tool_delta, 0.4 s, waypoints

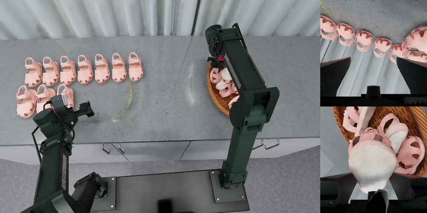R 311 650 478, 60 78 18, -74 46 48, 59. L -329 703 321, 3 55 84, -93 32 -18, 83. Camera 823, 0 91 41, 100 0 0

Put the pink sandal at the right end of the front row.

R519544445453525513494 L503433505516512454501
